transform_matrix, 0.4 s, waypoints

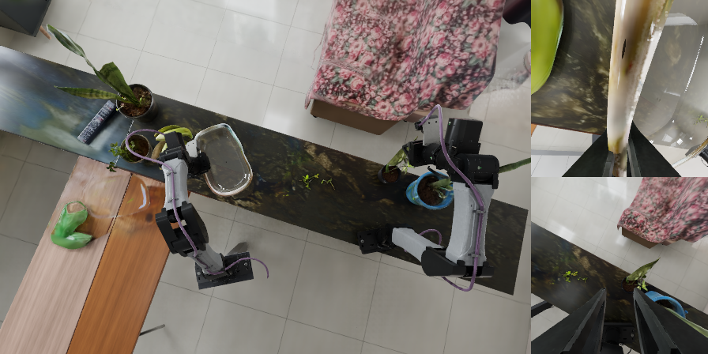R 277 -353 304, 44 3 -90, -1 -100 -4, 34. L 383 305 66, 4 -31 -95, 17 -93 31, 7. Camera 145 124 1134, 15 -3 -99, -19 -98 0
right matrix: 0.899 -0.008 0.439 0.277 -0.022 -0.999 0.029 -0.353 0.438 -0.036 -0.898 0.304; gripper: 0.034
left matrix: 0.985 0.171 0.038 0.383 0.174 -0.935 -0.310 0.305 -0.018 0.311 -0.950 0.066; gripper: 0.007

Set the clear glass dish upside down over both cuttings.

right matrix: 0.898 -0.007 0.440 0.277 -0.022 -0.999 0.029 -0.353 0.440 -0.035 -0.898 0.304
left matrix: 0.950 -0.199 0.240 0.364 -0.077 -0.895 -0.439 0.224 0.302 0.398 -0.866 0.116; gripper: 0.000
